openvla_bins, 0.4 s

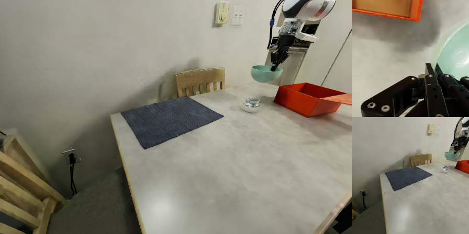R 555 -274 792, -12 87 48, -90 11 -42, 4. Camera 363, -1 -86 -52

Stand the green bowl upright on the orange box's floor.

206 136 111 128 66 92 1
